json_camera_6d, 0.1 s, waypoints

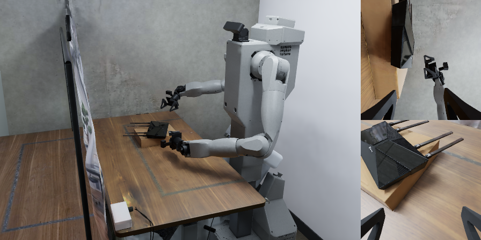R -108 -85 2441, -54 69 -49, -79 -21 58, 88. L -63 101 2034, -46 -32 83, 1 -93 -36, 55. Camera 908, 0 -94 -34
{"right": {"position": [-0.108, -0.085, 2.441], "rotation": [-0.290, -0.697, -0.656, -0.790, -0.213, 0.575], "gripper": 0.088}, "left": {"position": [-0.063, 0.101, 2.034], "rotation": [-0.888, 0.157, -0.432, 0.011, -0.933, -0.360], "gripper": 0.055}}

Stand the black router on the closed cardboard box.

{"done": true}
